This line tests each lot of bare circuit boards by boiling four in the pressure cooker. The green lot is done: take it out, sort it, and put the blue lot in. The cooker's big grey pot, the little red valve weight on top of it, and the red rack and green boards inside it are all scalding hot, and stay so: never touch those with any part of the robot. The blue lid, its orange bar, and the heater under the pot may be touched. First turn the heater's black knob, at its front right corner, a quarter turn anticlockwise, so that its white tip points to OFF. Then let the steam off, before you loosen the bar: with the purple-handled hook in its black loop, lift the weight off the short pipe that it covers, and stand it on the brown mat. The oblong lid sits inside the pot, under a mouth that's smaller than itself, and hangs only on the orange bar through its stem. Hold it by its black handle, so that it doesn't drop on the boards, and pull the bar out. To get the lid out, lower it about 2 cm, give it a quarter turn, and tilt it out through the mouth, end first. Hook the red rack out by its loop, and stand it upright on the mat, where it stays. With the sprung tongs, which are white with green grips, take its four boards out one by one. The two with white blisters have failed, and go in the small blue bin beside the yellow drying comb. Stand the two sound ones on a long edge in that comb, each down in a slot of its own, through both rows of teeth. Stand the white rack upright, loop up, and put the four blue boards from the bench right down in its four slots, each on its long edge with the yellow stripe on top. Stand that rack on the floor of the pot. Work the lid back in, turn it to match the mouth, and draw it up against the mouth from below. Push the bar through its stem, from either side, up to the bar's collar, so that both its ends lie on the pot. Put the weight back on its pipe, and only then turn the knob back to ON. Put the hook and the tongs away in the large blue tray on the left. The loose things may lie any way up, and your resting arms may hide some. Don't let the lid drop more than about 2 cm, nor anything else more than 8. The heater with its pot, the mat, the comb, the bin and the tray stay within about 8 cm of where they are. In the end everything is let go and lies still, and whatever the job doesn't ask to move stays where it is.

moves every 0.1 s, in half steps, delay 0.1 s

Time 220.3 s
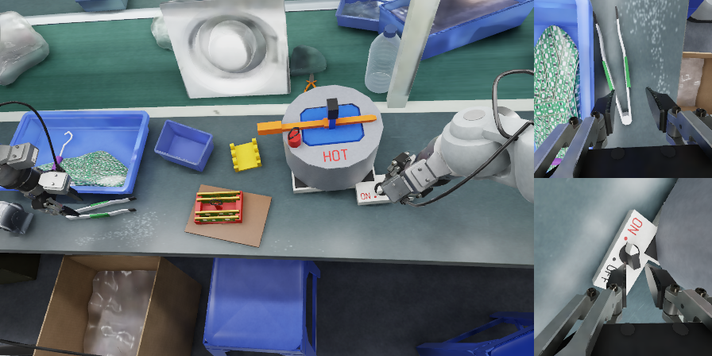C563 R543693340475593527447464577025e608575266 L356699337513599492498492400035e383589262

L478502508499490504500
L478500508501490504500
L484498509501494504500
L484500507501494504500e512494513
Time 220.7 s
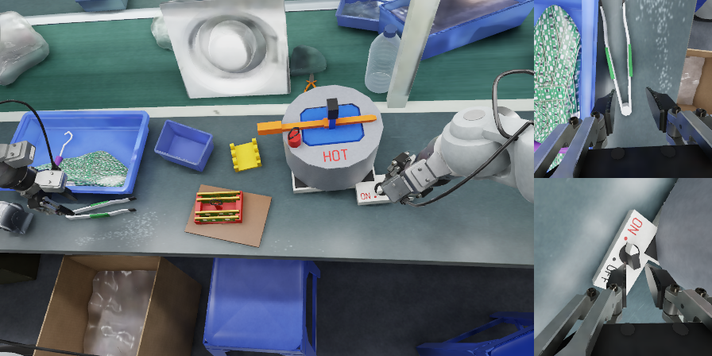C563 R543693340475593527447464577025e608575266 L353699338510599492504492400035e384589263

L484500507501494504500
L479502502499494504500
L483502504500494502500
L491500502
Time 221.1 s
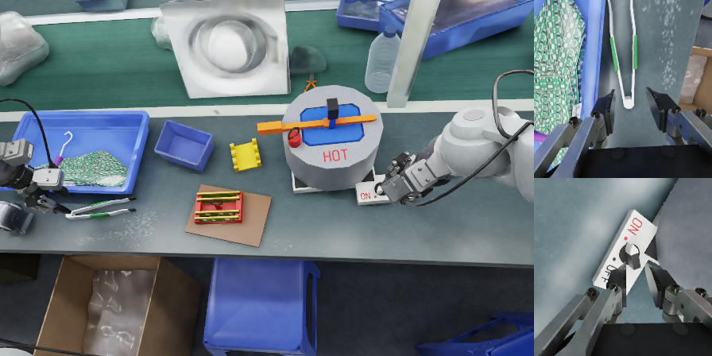C563 R543693340475593527447464577025e608575266 L350699339509599493508492401035e385589265

L497498503
hold
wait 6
L496520501
L490538500
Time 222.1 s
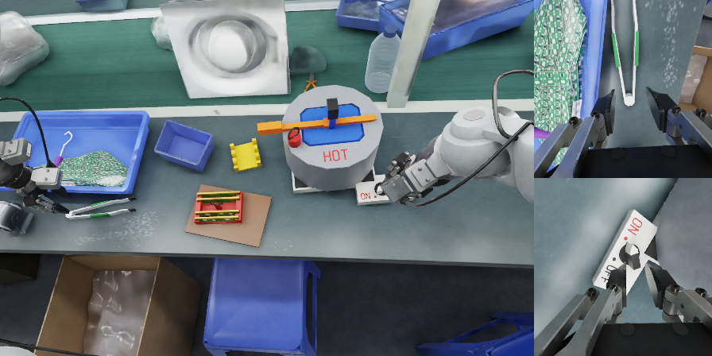C563 R543693340475593527447464577025e608575266 L349699339508599493509492401035e385590266

L488550497
L490550498500500500500
L496546499
L498542500
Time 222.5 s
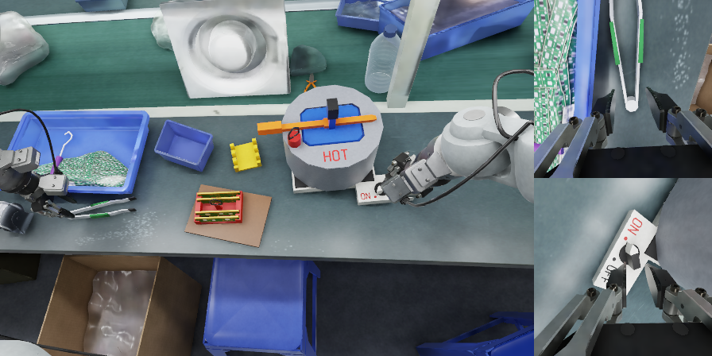C563 R543693340475593527447464577025e608575266 L347708339508599493509492401035e385594268

L500528500
L500516500
L500506502502500500475
L500502500502500500475
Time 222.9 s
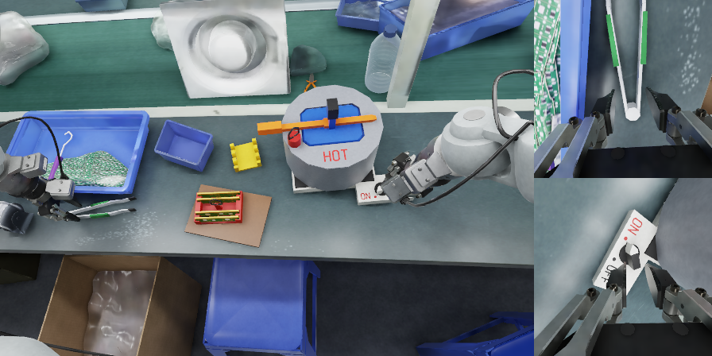C563 R543693340475593527447464577025e608575266 L347713339508599493509492401031e385597270

L500502498500500502482
L498502498500500502491
L498502498500500500491
L498502498500500500491
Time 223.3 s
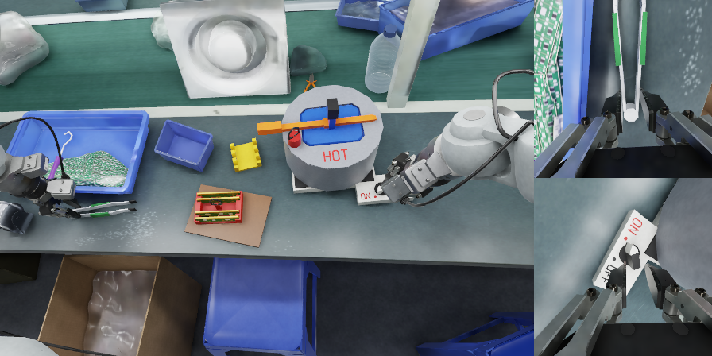C563 R543693340475593527447464577025e608575266 L348713340508599494509493401019e385596269

L498498498
L498494498
L505494478500502500490
L511496459500504500490
L517500450500506498490
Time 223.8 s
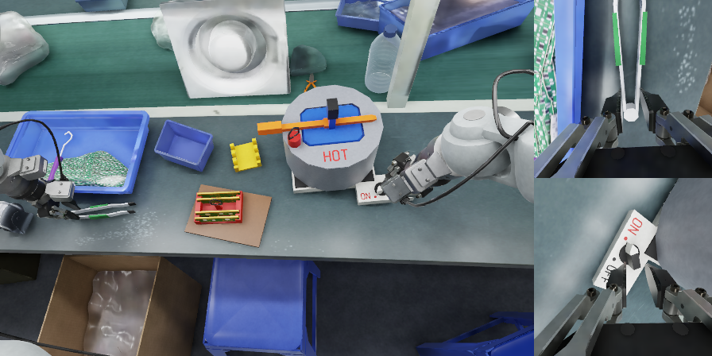C563 R543693340475593527447464577025e608575266 L347712337507600494508493401019e384594267

L520500453500506498490e491468463
L514502472e499480484
L505504487
L502502498500502500519
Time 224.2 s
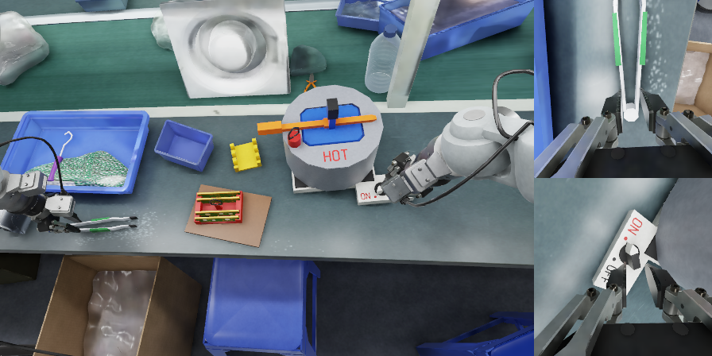C563 R543693340475593527447464577025e608575266 L350713330508599493505493400019e382590261

L502502500500502500519
L500500500500500500514
hold
hold
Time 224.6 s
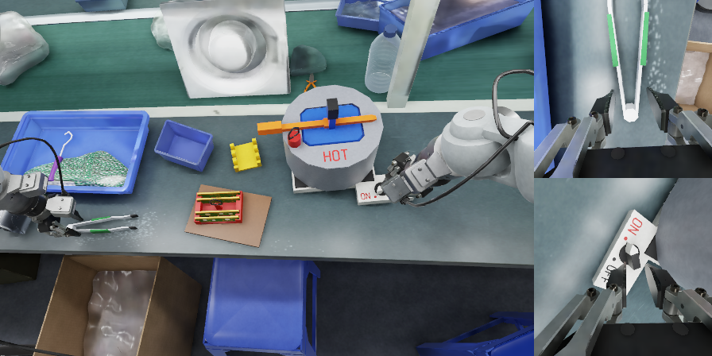C563 R543693340475593527447464577025e608575266 L350713330508599493504493400036e382590261

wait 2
L506478501500500498506
L510456502499500496506
L527456506503500488521
L539468508504500482518
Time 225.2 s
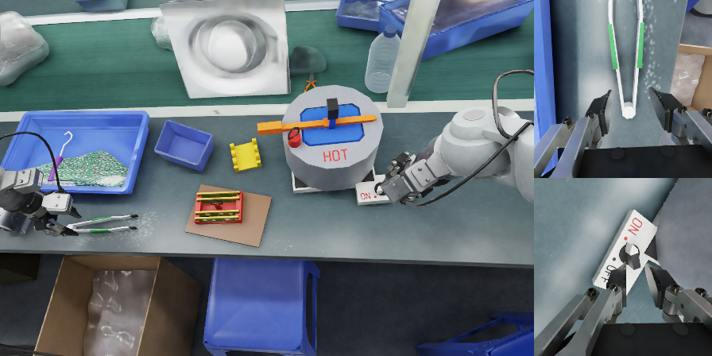C563 R543693340475593527447464577025e608575266 L351709329509599493504492400042e382588260

L544482505502500480512
L537488508502500482500
L529490506503500486500
L516496501502500492500
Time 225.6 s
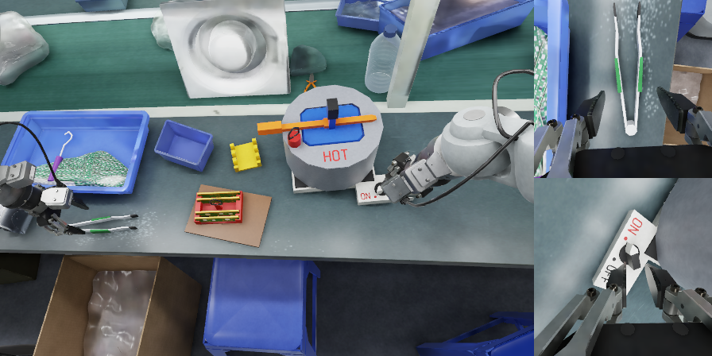C563 R543693340475593527447464577025e608575266 L359705331522597494504493400059e381589258

L518496502502500492500
L520496504502502492500
L518496504502502492500
L516496503499500494500
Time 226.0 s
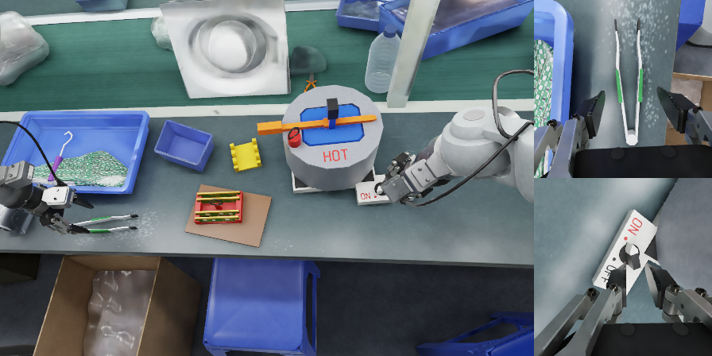C563 R543693340475593527447464577025e608575266 L363704331528596495503494400059e380590257

L514496501499500494500
L514496501502500492500
L512496503501500494500
L506498501
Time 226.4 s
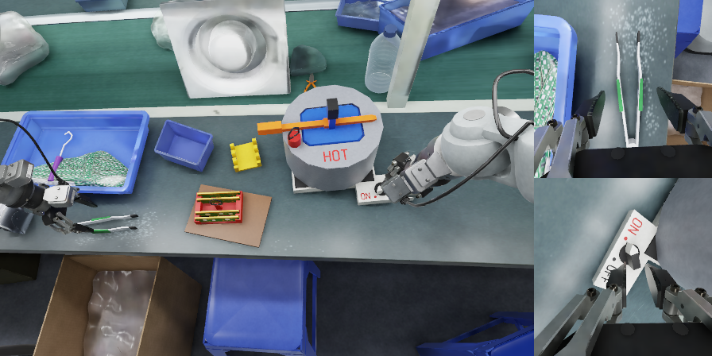C563 R543693340475593527447464577025e608575266 L366703331532595495503494400059e380591257

L503498503
hold
hold
L510522502500502500493
L516546501500506500493
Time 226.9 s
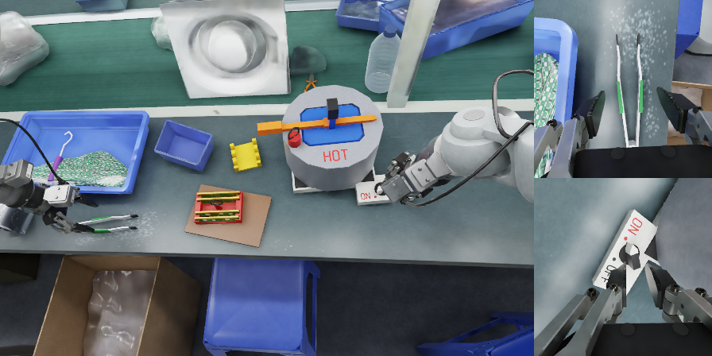C563 R543693340475593527447464577025e608575266 L367703332533594496503495400058e380591257

L519554496500506500494
L517550496
L513532497
L509520496
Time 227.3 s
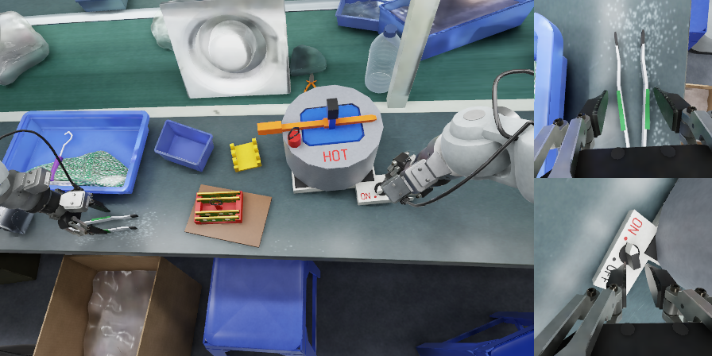C563 R543693340475593527447464577025e608575266 L370712332532594495500495400052e380593260

L504508501500500500460
L502504500500500500460
L500502500500500500460
L500502500500500500475
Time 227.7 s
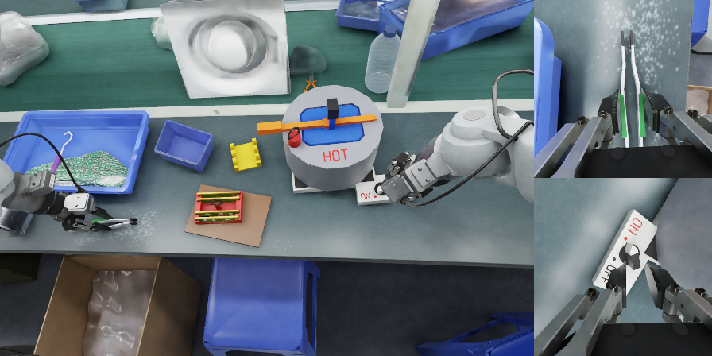C563 R543693340475593527447464577025e608575266 L371714332533594495500495400023e380594260

L500502500500500500480
L500502500500500500480
L500500500500500500480
L500456500
L500410500
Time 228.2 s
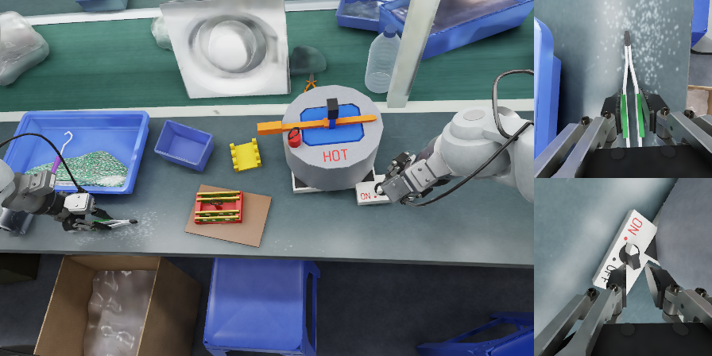C563 R543693340475593527447464577025e608575266 L371713331533594494500494400020e380593260

L498428508
L501474506
L499502496
L501502496
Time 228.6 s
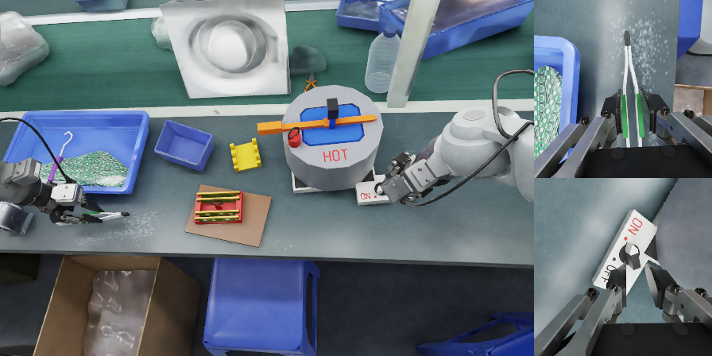C563 R543693340475593527447464577025e608575266 L371703332532594495500495400020e380589256

hold
hold
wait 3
R485476493502498502500 L517494497506508501490
R470450487505498505500 L533488497513516505490
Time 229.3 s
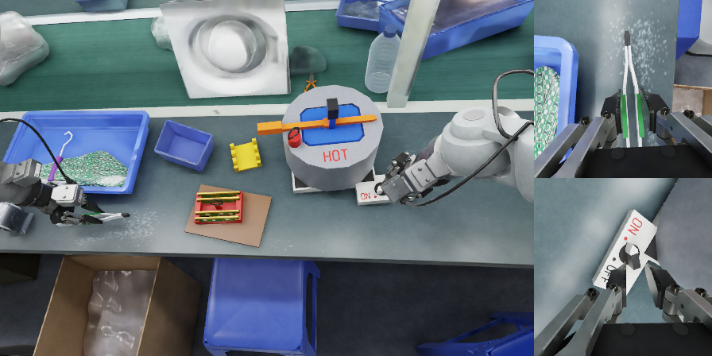C563 R543692340475593527447463577025e608575266 L371703332532595495499495400020e380589256

R462432488509498508500 L547484498517520506490
R475458491505498503500 L535488497512514503490
R478460489505498503500 L536490495510512502490
R470448485505498505500 L537488498513516507490
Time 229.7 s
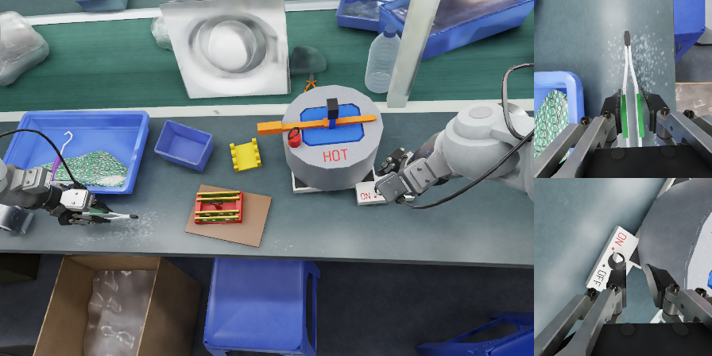C563 R538683338471591530447459574025e610571261 L377701332528596501489504401020e379584249

R462432486507498506500 L550484496517520506490e492486451
R475458493505498503500 L533488497512512503490e490498463
R475460491505498503500e512500484 L535490497512512503490
R470450485507498506500e515498479 L537488500515516507490
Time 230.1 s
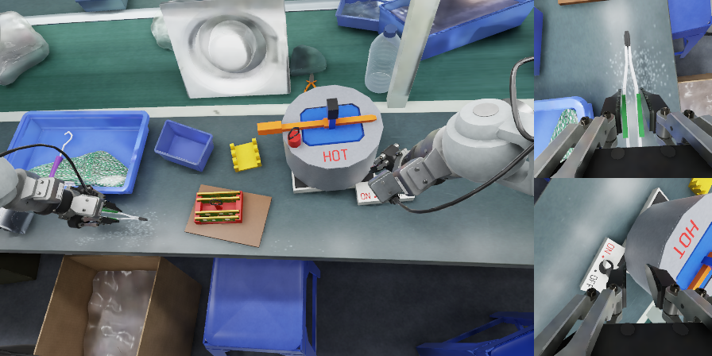C563 R532673335468589533448454572025e611569257 L384698332525597507478513403020e378582242

R458436485509498508500 L550484496515520505490
R449448479510498508540 L559480494519524508490
R442462475512496509540 L567478494525528509490
R437482468512494511540 L573476493527530510490e499488447
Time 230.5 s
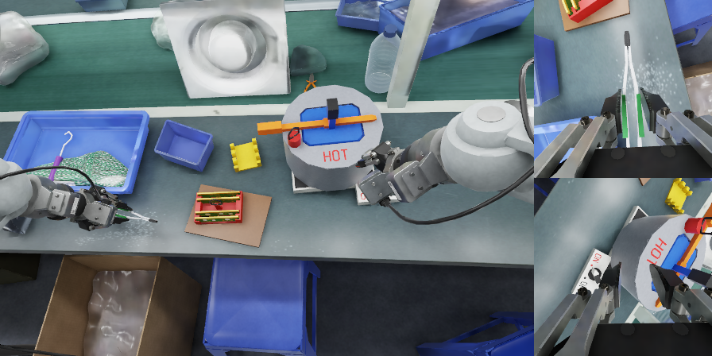C563 R524663332463585538450447568045e612568253 L393695332520596517463524410020e378579235

R437492470512494511540 L572478491525528509490
R438502466510496508528 L573478493525528509490
R436504466510496508515 L569478492525530509490
R436506464510494510500e497516524 L567478492525530509490
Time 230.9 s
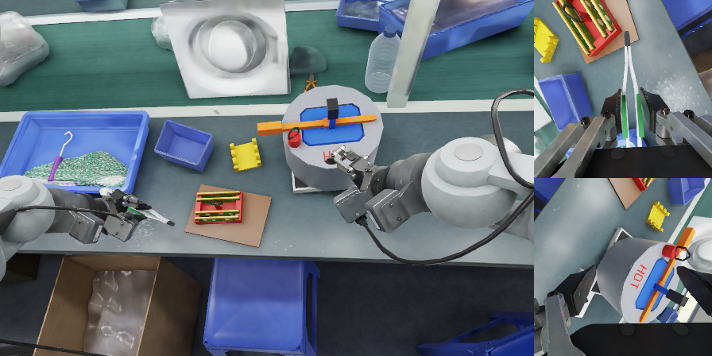C563 R511661327456578545452437562092e612568253 L407690332518593531444535425020e378576226

R438504466510494510500e497516526 L565480493525528509490
R436504466510494510500 L565482493525528509490
R436504466510494508500 L563482493525530509490
R447506470509496508500 L561480493525530509490
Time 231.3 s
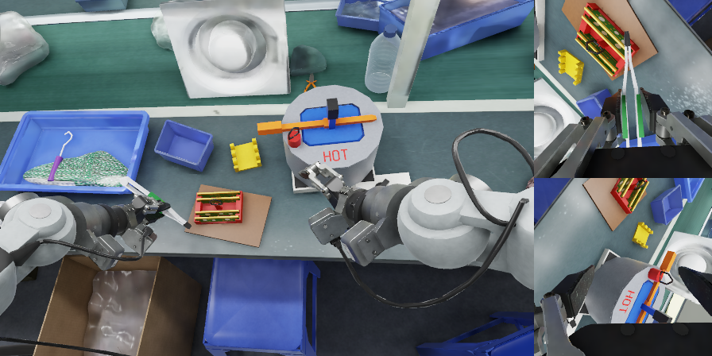C563 R501661322449571549455430555094e611570257 L418686332518589542429542443020e379576220

R458506475507496506500 L559480492525528509490
R467506481505498505500e473486513 L559482492525528509490
R469504483503498505500e469480510 L561484493524528511490
R478504487504498501500 L557484494523530509490
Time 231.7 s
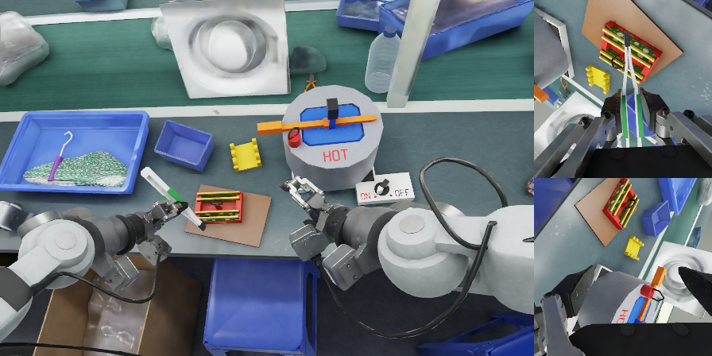C563 R491662317444565552458424550094e607569262 L430682331522581554416544467020e379576216

R482502490504498501500 L555484493521532509490
R482502490503498503500 L540488496521532509490
R482504490e473480502 L535490497519534508490
R486504491502500502500e468472495 L527494498515534507490
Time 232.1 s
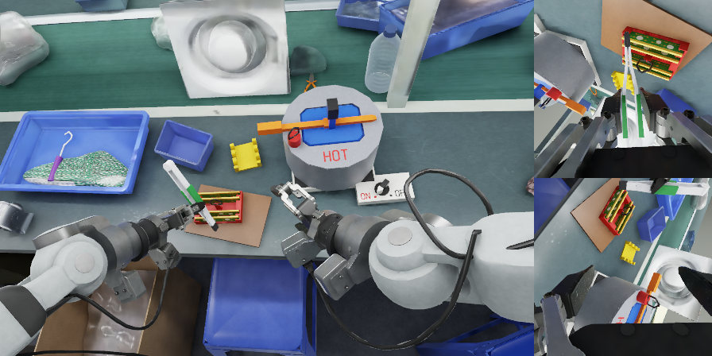C563 R487662315442562553459422548094e603568264 L442678330530573561408540498020e378578214

R493500496 L522492501515534507490
R497504495 L514494503515534507490
R495502497502498500500 L512496503513534507490
R491502496e475478495 L507498504511534506490
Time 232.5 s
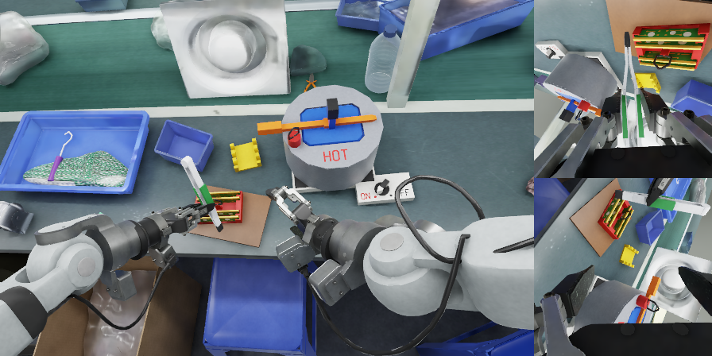C563 R485662314442561553460421547094e599564263 L447676329543568560410534526020e376580215

R489504494502498500500e467472493 L507496506511536506490
R495502497 L504496509513534507490
L502496509513534507490
L503496507511536506490
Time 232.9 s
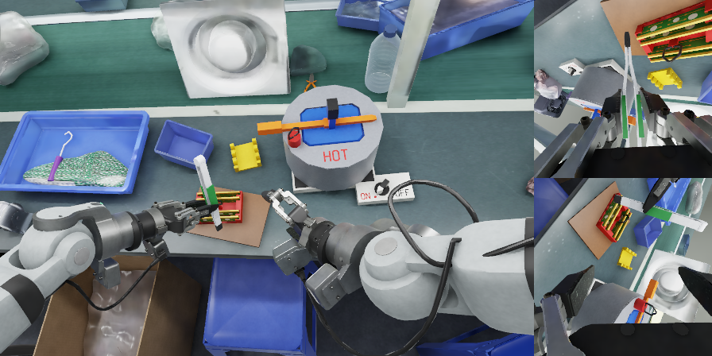C563 R483662314441560553460420545094e595561262 L450676329554566552419526552020e374585218

Re480478488 L502496509511536506490e483542523
Re475474484 L500496510513534507490
R503500503 L502496511513534507490
L500496510513534507490
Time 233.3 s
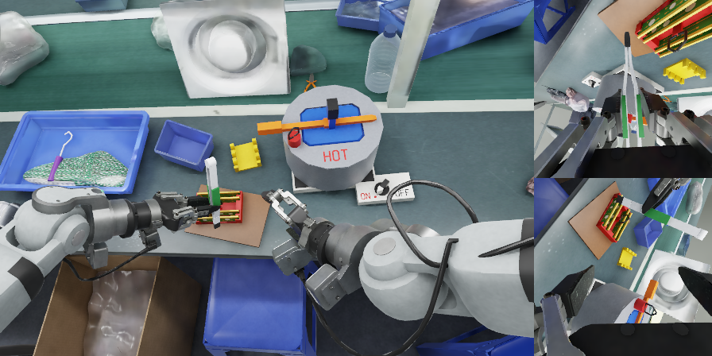C563 R483663314441560553460420545094e593558261 L452676329564565542435517574020e371593223

L500496510511536506490
L500496510511536506490
Re482482488 L497496512513534507490
Re480482488 L498498510513534507490
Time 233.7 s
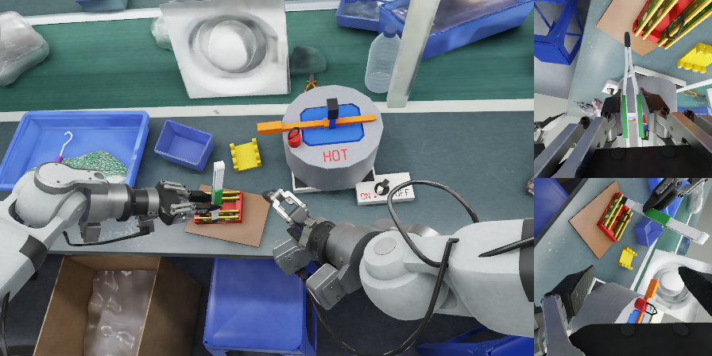C563 R483663314441560553460420545094e592558261 L453675328570565529456507590020e369599230

L496500507510536508490
L496504507510536510490e531448564
L494504507512536511490
L495510505510534508514
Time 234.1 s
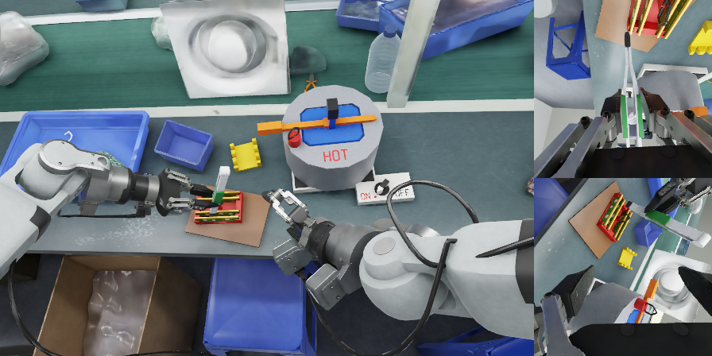C563 R483663314441560554460420545094e591556259 L453675328573567516482497598020e373592241

L496514507510532508500
L497522505505520505496
L497524503502506502489e513492523
Re491492496 L496524499500500500490
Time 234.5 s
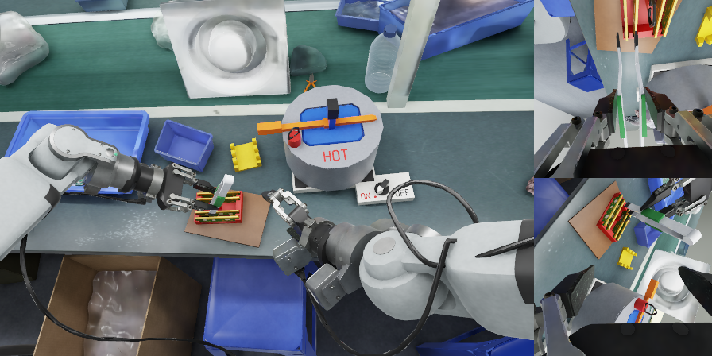C563 R483663314441560553460420545094e590556259 L453678329572569507500490600028e377588250

Re491492496 L498520500498500500495
L500516500
L500512502
L501510504502500500506
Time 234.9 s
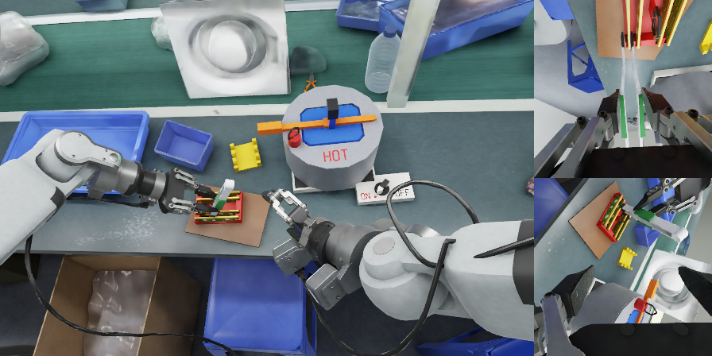C563 R483663314441560553460420545094e589555259 L452681328572569506500491600025e378588251

L502510502
L500512500
L500508500
hold
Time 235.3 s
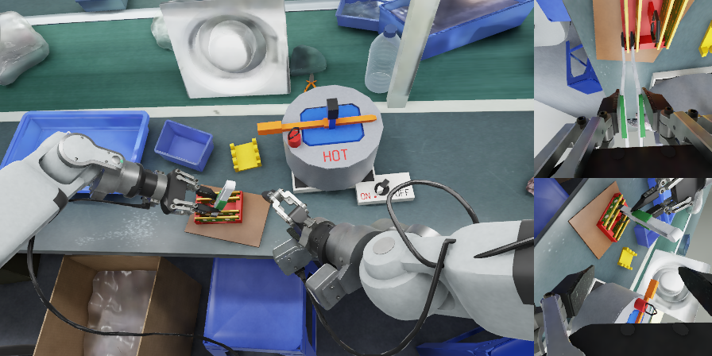C563 R483663314441560553460420545094e589555259 L452684329572569507500491600025e378589252

hold
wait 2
L499508504500498500500
L499518506
L500526502498498500508
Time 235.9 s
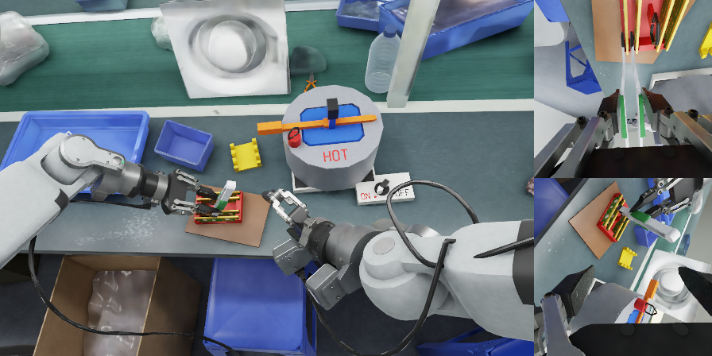C563 R483663314441560553460420545094e589555259 L452685329572569507499490600025e378589253

L500528502
L500526500
L500524500
L500516500500500500490
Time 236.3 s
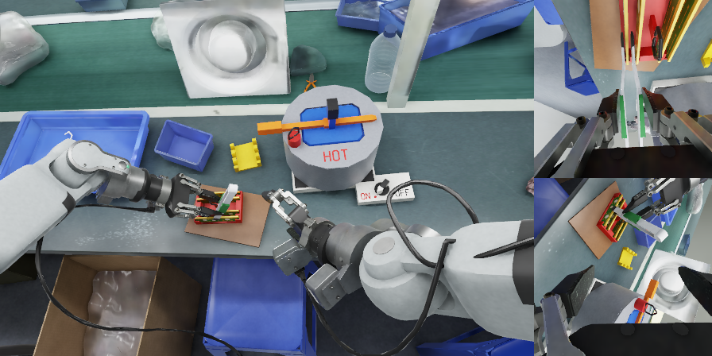C563 R483663314441560553460420545094e589555259 L452690330572569507499491600025e379591255

L500506500
L500500500500500500476
L500500500500500500478
L500500500500500500478
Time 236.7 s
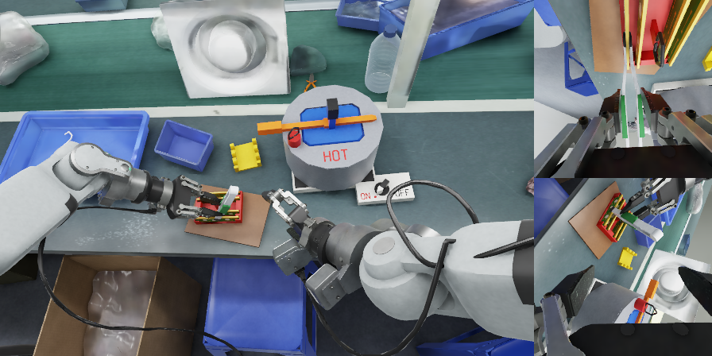C563 R483663314441560553460420545094e589555259 L453691329572569507499491600022e379591255

L500500500500500500478
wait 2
L500482500
L500466500
L500438500e506468483
L500420498e509460477
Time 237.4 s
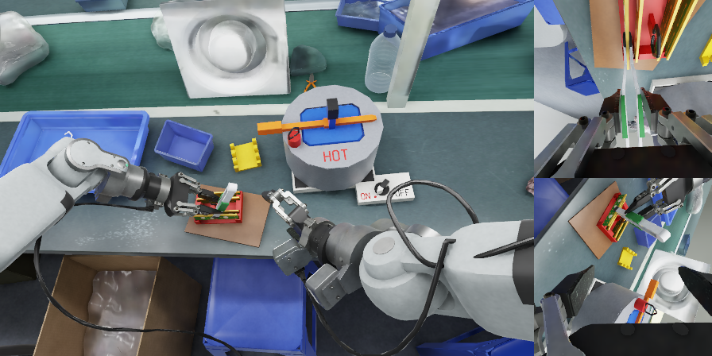C563 R483663314441560553460420545094e589555259 L452687330572569507499491600022e379590254

L500446500
L500482500
L501502496
L501502496
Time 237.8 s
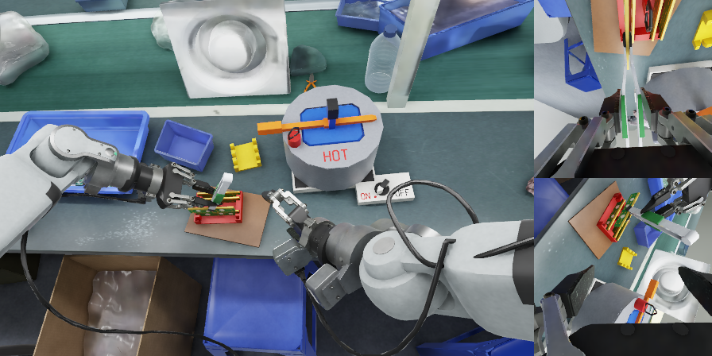C563 R483663314441560553460420545094e589555259 L452678330572569508499490600022e380585251

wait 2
L497476505
L493452515502502500490
L483460543511502504490
L476482562515500507490
